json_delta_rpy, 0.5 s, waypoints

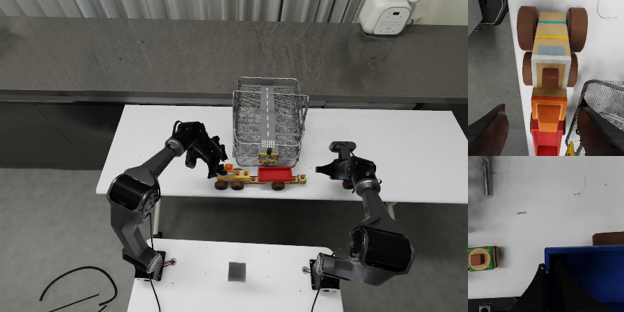R 324 -331 126, 44 0 -90, 1 -100 0, 4. L 318 62 143, -1 -41 -91, 100 3 -2, 54. Camera -130 -2 938, 52 3 -85, 5 -100 -1

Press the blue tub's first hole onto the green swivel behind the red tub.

{"right": {"position": {"x": 0.1, "y": -0.3, "z": -0.1}, "rotation": {"roll": -0.1, "pitch": 0.0, "yaw": 0.1}, "grip": 0.00}, "left": {"position": {"x": 6.7, "y": -13.2, "z": -58.0}, "rotation": {"roll": 2.9, "pitch": -1.9, "yaw": -0.1}, "grip": 0.53}}
